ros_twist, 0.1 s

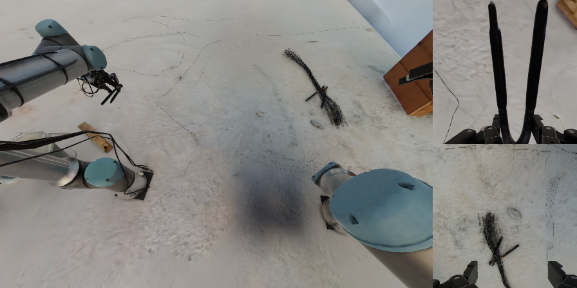R 377 -558 421, 48 3 -87, -4 100 2, 88. L 443 692 228, 16 -2 -99, -31 95 -7, 43. Camera -118 20 747, 49 10 -87, 14 -99 -3

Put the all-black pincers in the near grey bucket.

right_twist: {linear: {x: 0.000, y: 0.000, z: 0.000}, angular: {x: 0.00, y: 0.00, z: 0.00}}
right_gripper: {position: 0.088}
left_twist: {linear: {x: -0.117, y: 0.166, z: 0.027}, angular: {x: -0.04, y: 0.07, z: 0.50}}
left_gripper: {position: 0.003}
